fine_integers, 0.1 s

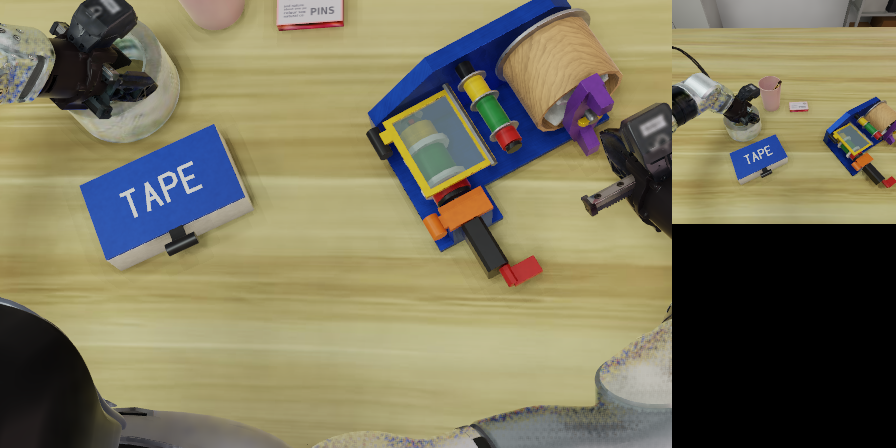R 330 -305 81, 74 43 -52, -50 86 0, 0. L 395 123 87, 37 -32 -87, 66 75 1, 35. Camera 1 -204 877, 30 15 -94, 6 -99 -14
32962,-30512,8136,-5539,20635,3146,0,39497,12309,8681,9377,24803,-2351,3489

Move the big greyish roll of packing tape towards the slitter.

32952,-30527,8131,-5531,20638,3151,0,39551,12309,7484,9348,24843,-2515,3994
